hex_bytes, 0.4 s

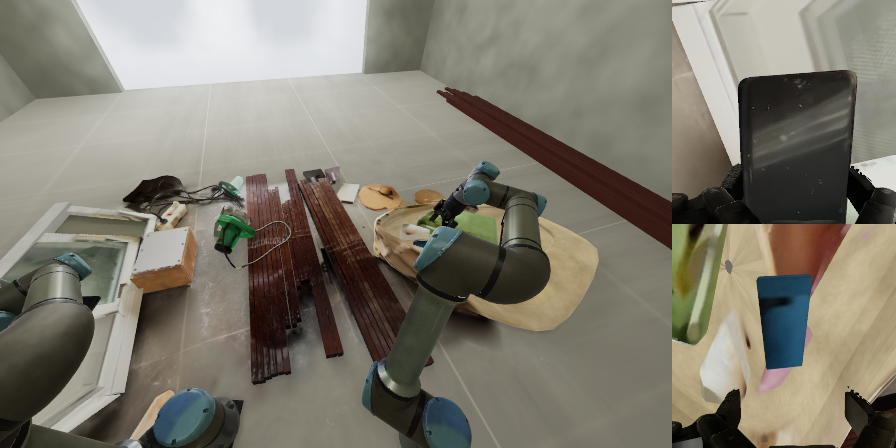R 422 778 746, -34 94 -1, 1 0 -100, 84. L -839 795 345, 1 99 14, -100 1 -2, 81. Camera 979, 0 71 70, 100 0 0

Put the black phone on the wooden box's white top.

72380B7488008008000AD2BC6548CD7F580679F8A5
